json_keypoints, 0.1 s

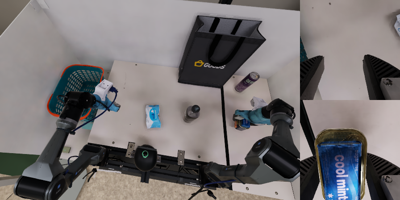R 286 -457 211, 8 -1 -100, -18 -98 0, 56. L 244 256 302, 37 -13 -92, -32 -95 0, 58. Camera 1 15 947, 41 7 -91, 16 -99 0
{"right": {"points": [276.3, -455.6, 330.1, 293.2, -419.5, 210.8, 279.8, -494.2, 210.4]}, "left": {"points": [199.5, 271.6, 412.6, 231.7, 219.5, 302.3, 256.3, 293.2, 302.1]}}

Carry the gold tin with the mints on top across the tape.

{"right": {"points": [281.0, -456.8, 316.6, 297.2, -440.4, 197.5, 291.5, -475.2, 197.1]}, "left": {"points": [199.2, 271.6, 412.4, 231.6, 219.4, 302.1, 256.3, 293.6, 302.0]}}
